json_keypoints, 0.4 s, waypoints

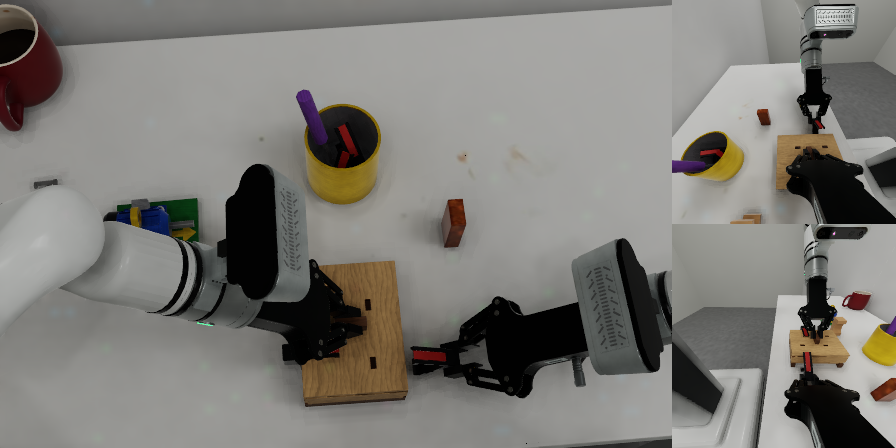R 276 -96 32, 2 77 -64, 100 -3 1, 16. L 313 4 62, -1 -64 -76, -100 2 -1, 10. Camera 101 35 795, 39 -4 -92, -9 -100 0
{"right": {"points": [272.9, -188.1, 108.9, 257.9, -95.3, 32.3, 293.6, -96.2, 32.5]}, "left": {"points": [314.0, 81.4, 153.5, 298.1, 4.4, 61.7, 327.8, 3.8, 61.8]}}

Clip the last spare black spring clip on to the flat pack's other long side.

{"right": {"points": [273.6, -173.3, 113.8, 265.2, -85.2, 32.3, 285.2, -85.6, 32.2]}, "left": {"points": [313.8, 81.6, 153.3, 302.8, 4.3, 61.7, 322.8, 4.0, 61.8]}}
